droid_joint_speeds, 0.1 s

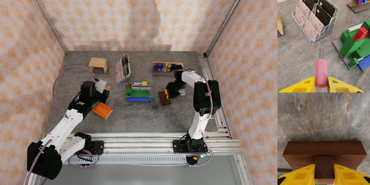R joints 7 110 74 -55 -20 87, 327 -203 44, -7 33 -94, -98 -19 1, 20. L joints -13 55 35 -16 8 5, 295 191 174, 73 -36 -58, -44 -90 1, 14. Camera -164 10 953, 49 -1 -87, -1 -100 1

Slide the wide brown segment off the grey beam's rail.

[0.00, -0.01, -0.03, 0.03, -0.04, 0.00, 0.89, 0.00, 0.00, 0.00, 0.00, 0.00, 0.00, 0.89]
